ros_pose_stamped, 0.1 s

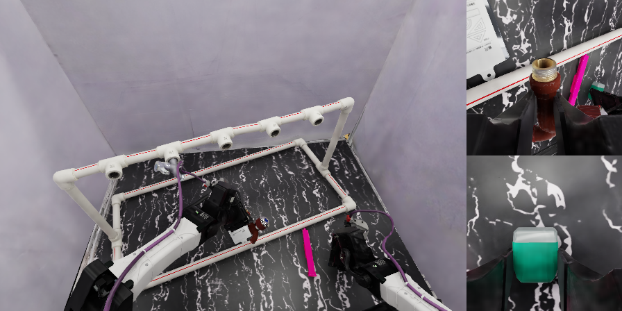R 206 -296 23, 58 -19 -79, -31 -95 0, 42. L 312 4 136, 50 -48 -72, 13 -78 61, 20. Camera -41 55 844, 67 -3 -74, -7 -100 -3
right_pose: {position: {x: 0.2057, y: -0.2960, z: 0.0231}, orientation: {x: 0.935, y: -0.150, z: 0.318, w: 0.051}}
right_gripper: {position: 0.0420}
left_pose: {position: {x: 0.3124, y: 0.0041, z: 0.1360}, orientation: {x: 0.917, y: 0.145, z: 0.224, w: 0.296}}
left_gripper: {position: 0.0202}

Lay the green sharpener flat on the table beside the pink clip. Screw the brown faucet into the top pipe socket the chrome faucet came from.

right_pose: {position: {x: 0.2048, y: -0.2989, z: 0.0191}, orientation: {x: 0.929, y: -0.161, z: 0.328, w: 0.059}}
right_gripper: {position: 0.0676}
left_pose: {position: {x: 0.3161, y: -0.0049, z: 0.1802}, orientation: {x: 0.863, y: 0.196, z: 0.261, w: 0.385}}
left_gripper: {position: 0.0000}
